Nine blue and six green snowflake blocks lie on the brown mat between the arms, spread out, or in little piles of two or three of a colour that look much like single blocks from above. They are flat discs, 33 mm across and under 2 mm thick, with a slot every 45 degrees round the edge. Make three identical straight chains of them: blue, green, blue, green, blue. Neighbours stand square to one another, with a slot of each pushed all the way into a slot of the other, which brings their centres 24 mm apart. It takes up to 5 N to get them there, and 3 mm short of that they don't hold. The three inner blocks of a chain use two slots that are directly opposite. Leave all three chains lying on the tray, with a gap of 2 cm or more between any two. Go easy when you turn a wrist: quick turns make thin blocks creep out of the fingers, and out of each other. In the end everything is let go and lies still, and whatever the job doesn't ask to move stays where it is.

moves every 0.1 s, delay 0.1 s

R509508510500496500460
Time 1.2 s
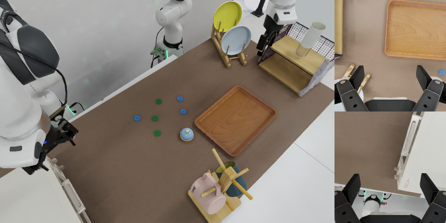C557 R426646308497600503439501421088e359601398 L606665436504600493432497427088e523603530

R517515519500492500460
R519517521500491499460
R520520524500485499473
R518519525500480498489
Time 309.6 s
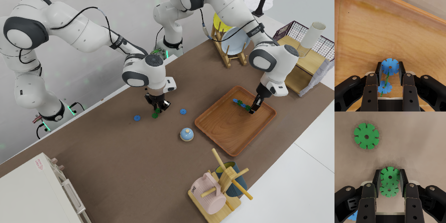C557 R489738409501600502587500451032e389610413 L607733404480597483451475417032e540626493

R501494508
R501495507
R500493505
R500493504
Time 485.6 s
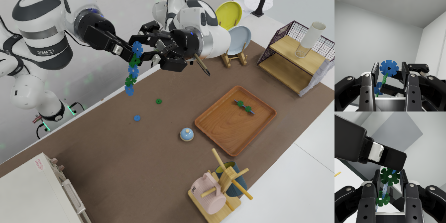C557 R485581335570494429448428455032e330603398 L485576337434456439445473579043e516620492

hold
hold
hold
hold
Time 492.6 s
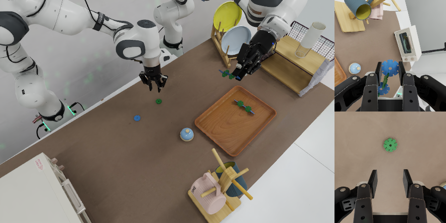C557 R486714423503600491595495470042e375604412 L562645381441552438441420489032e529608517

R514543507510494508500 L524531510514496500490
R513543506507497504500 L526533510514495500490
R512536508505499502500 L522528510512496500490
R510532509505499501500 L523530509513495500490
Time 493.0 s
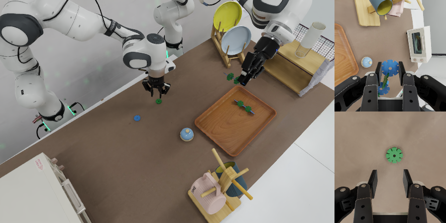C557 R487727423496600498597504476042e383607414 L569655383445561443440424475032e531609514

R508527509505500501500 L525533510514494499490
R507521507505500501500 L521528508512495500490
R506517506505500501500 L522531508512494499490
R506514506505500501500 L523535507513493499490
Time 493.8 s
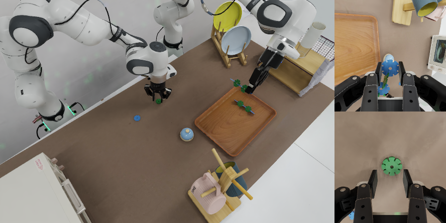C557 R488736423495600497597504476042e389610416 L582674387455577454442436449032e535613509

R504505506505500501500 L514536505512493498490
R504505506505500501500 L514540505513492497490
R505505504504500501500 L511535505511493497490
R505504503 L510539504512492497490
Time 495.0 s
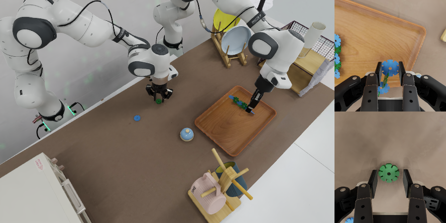C557 R489737425494600502597506477042e391611416 L591707387475593474452465420032e536621497

R498499499 L499542509509493497490
R498499499 L499542509507495498490
R498499499 L500541510506496499490
R498499499 L500530511504497499490
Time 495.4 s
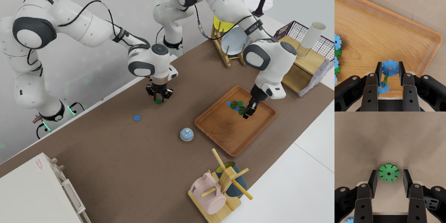C557 R489737425494600502597506477042e391611416 L591718387480596480456473414032e536624493

R498499500 L499526511503498500490
L499522511
L498521511
L497520511
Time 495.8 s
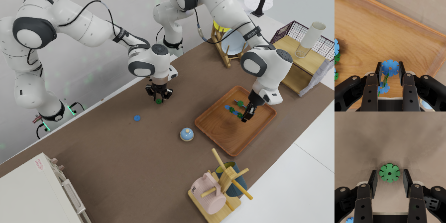C557 R489737425494600502597506477042e391611416 L592725387481596482457475413032e536627491

L496518510
L496514509
L495513508
L495513508
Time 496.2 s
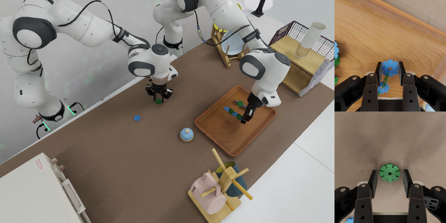C557 R489737425494600502597506477042e391611416 L592729388481597482458476413032e537628490

L495514508
L495514508
L495512508
L495509508
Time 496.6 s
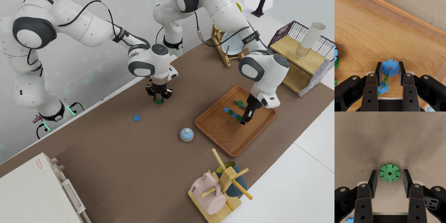C557 R489737425494600502597506477042e391611416 L593732388482597483458477412032e537629490

L495506508
L494505508
L495504507
L495501505
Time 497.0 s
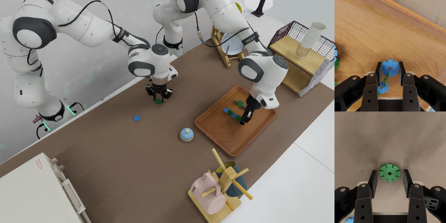C557 R489737425494600502597506477042e391611416 L592733389482597484458477412032e537629489

L496498503
L497496501
L498495501
L499496501
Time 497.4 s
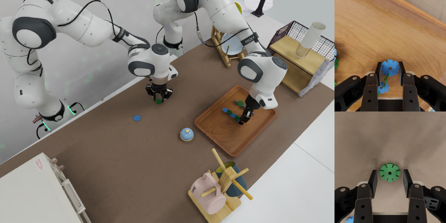C557 R489737425494600502597506477042e391611416 L592734389480597483458476413032e537629490

L499497501
hold
hold
hold
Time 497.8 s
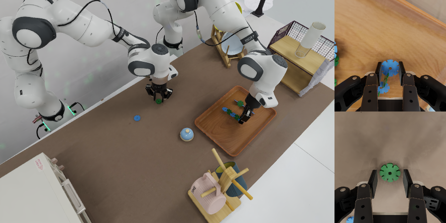C557 R489737425494600502597506477042e391611416 L591733390480596483458476413032e536628490

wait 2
R499501499
R499502499
R499503499
R499505499
R499506499
R500507499
R500507499
R501507500
R502508500
R502508500
R503508500
R503508500
R503508500
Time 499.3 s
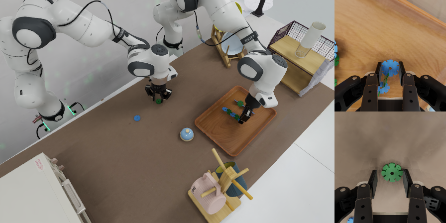C557 R488738425493600502597507477042e391611416 L591733390480596483458476413032e536628490

R503508500
R504508500
R504507500
R504506500
R504505500
R503504500
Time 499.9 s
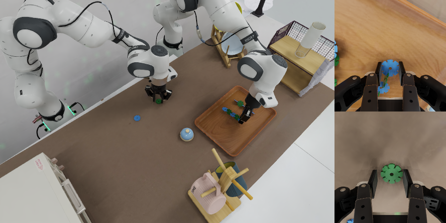C557 R488739425494600502597506477042e391611416 L591733390480596483458476413032e536628490

R502502500
R502502500
R501502500
R501502500
R501502500
R501502500
R501502500
R501502500
R501502500
R501502500
R501502500
R502501500500500500495
R503501500500500500495
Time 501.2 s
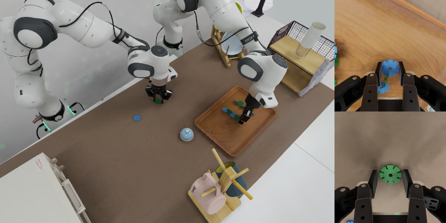C557 R489739425494600502597506477042e391611416 L591733390480596483458476413032e536628490

R504501500500500500491
R502501500500500501495
R502501500
hold
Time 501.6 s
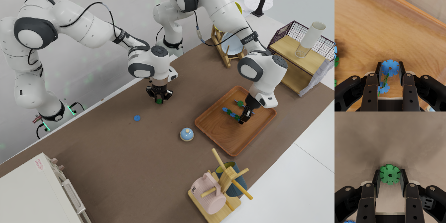C557 R490739424495600502597505477033e392612416 L591733390480596483458476413032e536628490

R500495500500500501494
R500488500500500501494
R500487500500500501494
R500487500
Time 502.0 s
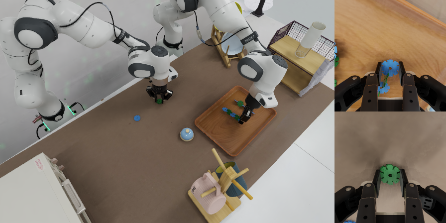C557 R490739424495600502597505477032e392612416 L591733390480596483458476413032e536628490

R499488500
R499490500
R498490500
R498491500
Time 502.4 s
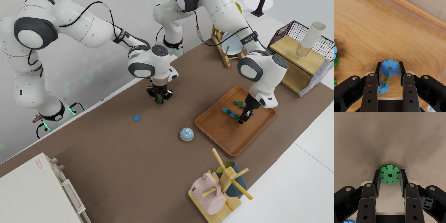C557 R490738424495600502597505477032e392612416 L591733390480596483458476413032e536628490

R498492500
R498492500
R498492500
R498493500
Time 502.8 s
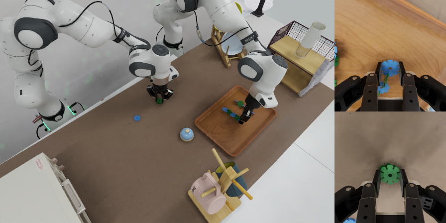C557 R490738425494600502597506477032e392612416 L591733390480596483458476413032e536628490

R498495499
R497496499
R497497499
R497497500
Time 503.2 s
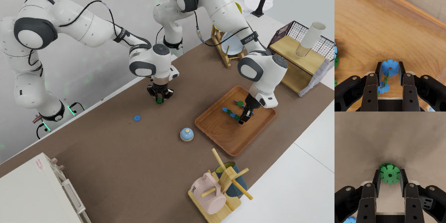C557 R491737425494600502597506477032e392612416 L591733390480596483458476413032e536628490

R497498500
R497499499
R497501499
R497501499
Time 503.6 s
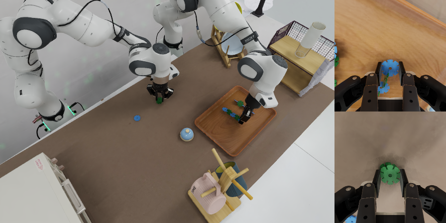C557 R491736425494600502597506477032e391611415 L591733390480596483458476413032e536628490

R497502499
R498501499
hold
hold
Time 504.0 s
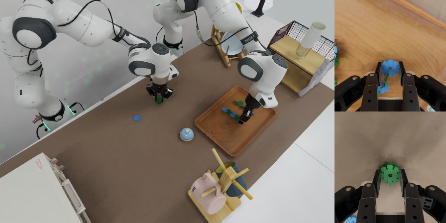C557 R490736425494600502597507476032e391611415 L591733390480596483458476413032e536628490

hold
R499500505499500498490
R497500511
R494501520499500496490
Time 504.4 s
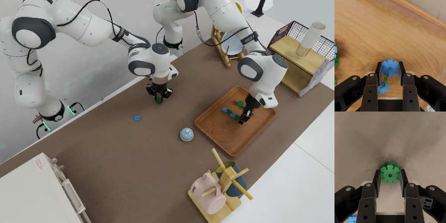C557 R489736425494600502597506476032e390611415 L591733390480596483458476413032e536628490

R492501524499499495490
R493501520499499495490
R493501518499499497490
R495501515
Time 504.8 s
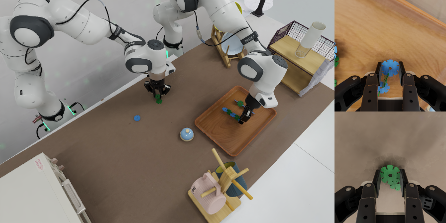C557 R487737431497600502597503476032e388610416 L591733390480596483458476413032e536628490

R497502513
R498503511
R499505510
R500505507
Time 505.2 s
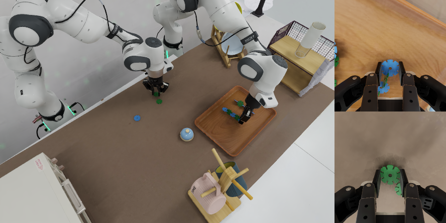C557 R485737435498600502597503477032e387609417 L591733390480596483458476413032e536628490

R501505505
R502505503
R503506502
R503506502
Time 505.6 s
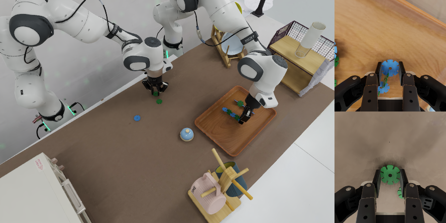C557 R484738436498600502597503477032e387609417 L591733390480596483458476413032e536628490

R503506502
R504506502
R504507502
R505507502
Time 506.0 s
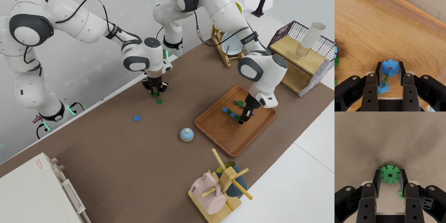C557 R484738436498600502597502477032e387609417 L591733390480596483458476413032e536628490

R505507502
R505507502
R505506502
R505506502
